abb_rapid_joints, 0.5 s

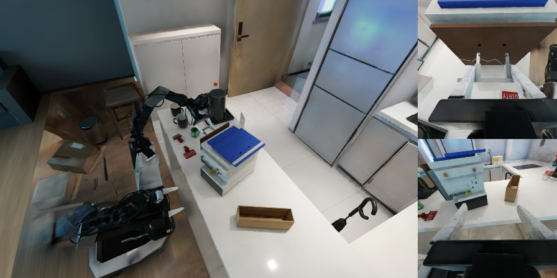R joints 0 0 0 0 0 5, 126 -338 195, 100 0 -6, 0 -100 -10, 101. L joints -26 119 -98 17 -39 30, 424 41 231, 27 -82 -50, -95 -31 -1, 76. Camera 87 -825 1055, 27 66 -70, 93 -38 0
T_ROB_R: MoveAbsJ [0.2,0.5,-0.5,0.0,0.3,5.1], vmax, fine, tool0;
T_ROB_R: g_MoveTo 101.0;
T_ROB_L: MoveAbsJ [-25.6,119.3,-98.0,17.0,-38.8,30.3], vmax, fine, tool0;
T_ROB_L: g_MoveTo 75.8;

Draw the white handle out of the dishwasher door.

T_ROB_L: MoveAbsJ [-18.7,108.4,-65.9,-24.5,-49.2,17.9], vmax, fine, tool0;
T_ROB_L: g_MoveTo 34.6;
